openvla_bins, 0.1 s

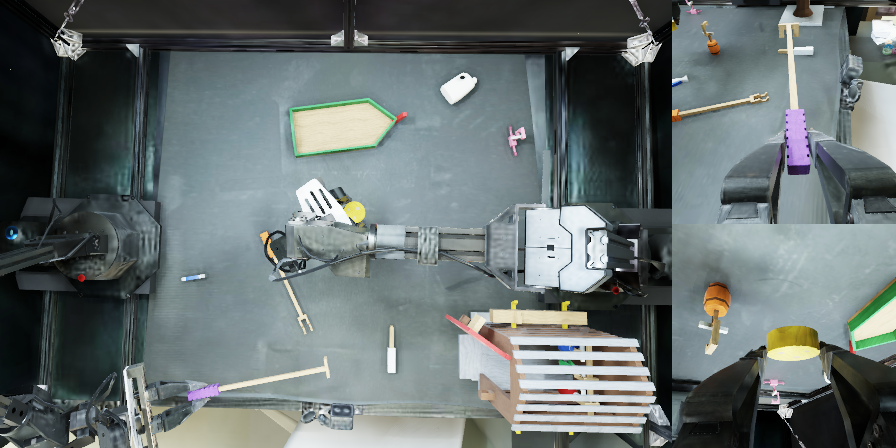R 33 -21 766, 36 -18 92, -51 -86 3, 39. L -230 289 728, 94 -16 30, 19 98 -6, 16. Camera 870, -2 -7 -100

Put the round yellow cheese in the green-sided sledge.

128 116 131 129 130 123 118 128 128 128 128 128 128 0
